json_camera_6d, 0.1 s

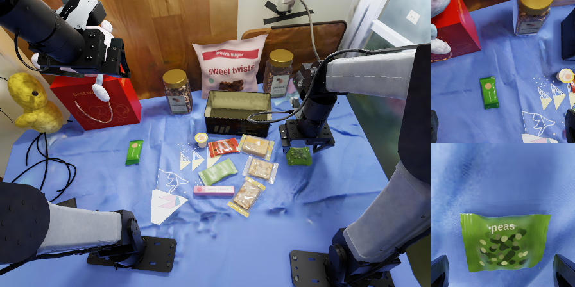R 237 16 599, 6 61 79, 100 -1 -6, 81. L -231 -146 430, 9 12 99, 99 5 -9, 98. Camera 542, -5 -60 -79
{"right": {"position": [0.237, 0.016, 0.599], "rotation": [0.026, -0.793, 0.609, 0.998, -0.014, -0.061], "gripper": 0.081}, "left": {"position": [-0.231, -0.146, 0.430], "rotation": [0.065, -0.991, 0.116, 0.994, 0.054, -0.093], "gripper": 0.098}}

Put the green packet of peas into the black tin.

{"right": {"position": [0.241, 0.029, 0.615], "rotation": [0.033, -0.788, 0.615, 0.998, -0.005, -0.060], "gripper": 0.082}, "left": {"position": [-0.231, -0.146, 0.430], "rotation": [0.064, -0.991, 0.116, 0.994, 0.054, -0.093], "gripper": 0.098}}
